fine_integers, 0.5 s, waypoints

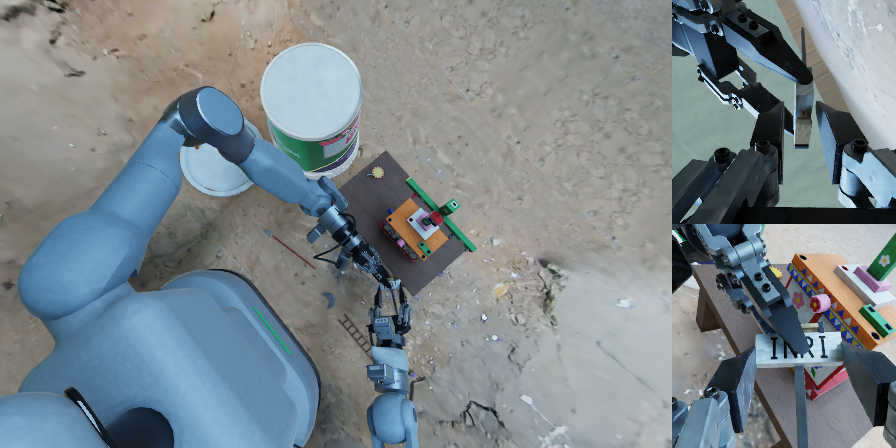R 358 -112 307, 64 63 -44, 77 -48 42, 54. L 362 -103 304, 1 -100 -1, 47 1 -88, 20. Camera 274 3 1205, 9 11 -99, 77 -64 0
35825,-11192,30691,-20467,-15103,-15660,5350,36210,-10322,30400,4745,19600,-19350,2038

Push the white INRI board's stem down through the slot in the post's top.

35904,-11207,30690,-20605,-15079,-15575,1340,36293,-10289,30320,4576,19695,-19254,0
